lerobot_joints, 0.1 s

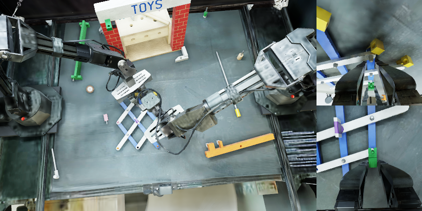R joints 20 28 1 -24 57 89, -97 1 32, 29 20 -93, 57 -82 0, 15. L joints 11 17 26 -31 41 -92, -5 65 15, -31 -22 -93, 58 -82 0, 14. Camera -290 14 818, 32 -2 -95, -8 -100 -1
{"right_j1.pos": 19.5, "right_j2.pos": 28.2, "right_j3.pos": 0.9, "right_j4.pos": -24.1, "right_j5.pos": 57.2, "right_j6.pos": 88.5, "right_grip.pos": 25, "left_j1.pos": 11.4, "left_j2.pos": 17.0, "left_j3.pos": 26.2, "left_j4.pos": -30.6, "left_j5.pos": 41.3, "left_j6.pos": -92.4, "left_grip.pos": 23}

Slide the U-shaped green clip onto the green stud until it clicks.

{"right_j1.pos": 19.5, "right_j2.pos": 28.3, "right_j3.pos": 0.8, "right_j4.pos": -24.1, "right_j5.pos": 57.2, "right_j6.pos": 88.5, "right_grip.pos": 0, "left_j1.pos": 11.4, "left_j2.pos": 17.0, "left_j3.pos": 26.2, "left_j4.pos": -30.6, "left_j5.pos": 41.3, "left_j6.pos": -92.4, "left_grip.pos": 11}
